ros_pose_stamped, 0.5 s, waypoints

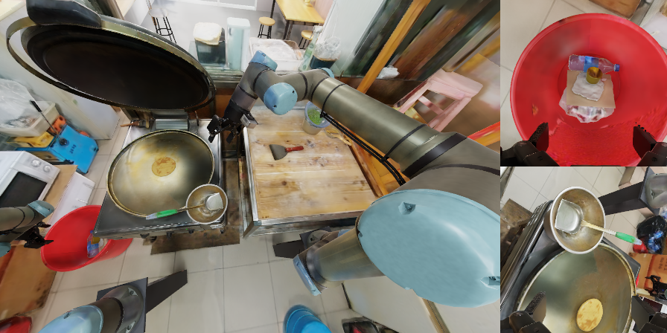R 475 -26 1016, -20 52 -83, -29 78 56, 87. L 398 906 518, 0 0 -100, 94 35 0, 87. Camera 90 -1 1506, 45 -21 -87, -24 -96 11
right_pose: {position: {x: 0.4745, y: -0.0255, z: 1.0159}, orientation: {x: 0.170, y: -0.941, z: -0.288, w: 0.056}}
right_gripper: {position: 0.0871}
left_pose: {position: {x: 0.3976, y: 0.9063, z: 0.5176}, orientation: {x: -0.570, y: -0.821, z: 0.002, w: 0.001}}
left_gripper: {position: 0.0872}

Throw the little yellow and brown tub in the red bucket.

finished: true
